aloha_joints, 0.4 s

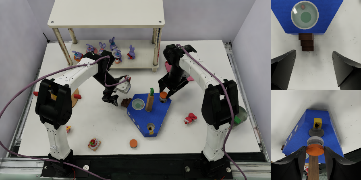R joints 22 113 98 -76 -3 71, 322 -134 113, -1 5 -100, -76 -65 -3, 35. L joints -23 111 90 -69 44 93, 299 76 104, -28 -64 -72, -90 43 -3, 74. Camera -178 -6 942, 53 1 -85, 1 -100 -1
[-0.408, 1.938, 1.573, -1.213, 0.775, 1.623, 0.89, 0.380, 1.965, 1.716, -1.319, -0.048, 1.233, 0.42]

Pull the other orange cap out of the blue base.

[-0.349, 2.091, 1.625, -1.212, 0.934, 1.702, 0.91, 0.379, 1.951, 1.708, -1.315, -0.052, 1.232, 0.29]
